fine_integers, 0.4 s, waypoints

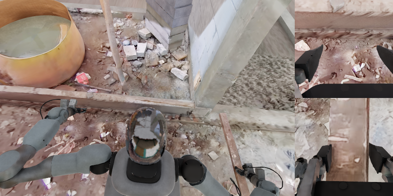R 118 -733 260, 53 5 -84, 11 -99 1, 53. L 400 548 463, 57 1 -82, 1 -100 0, 88. Camera -102 -3 1540, 52 3 -85, 9 -100 2
11789,-73308,25953,-29897,-1699,-8687,5303,39986,54765,46323,-29947,-108,-9383,8760

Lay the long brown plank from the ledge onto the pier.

23172,-74490,21243,-30243,-99,-8571,1297,39978,54760,46306,-29946,-104,-9359,8758
